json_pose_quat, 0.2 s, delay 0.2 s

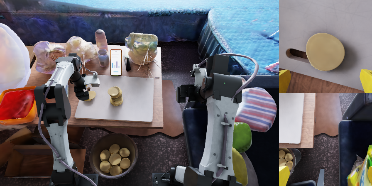R 272 -276 326, 45 -2 -89, -1 -100 2, 94. L 462 234 79, 4 -16 -99, -97 -25 0, 85. Camera -85 -40 880, 56 -3 -83, -1 -100 3
{"right": {"position": [0.272, -0.276, 0.326], "rotation": [0.009, 0.972, -0.001, 0.234], "gripper": 0.094}, "left": {"position": [0.462, 0.234, 0.079], "rotation": [0.049, 0.788, -0.610, 0.065], "gripper": 0.085}}

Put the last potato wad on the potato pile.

{"right": {"rotation": [0.009, 0.972, -0.002, 0.234]}, "left": {"position": [0.464, 0.231, 0.051], "rotation": [0.048, 0.790, -0.608, 0.063], "gripper": 0.086}}
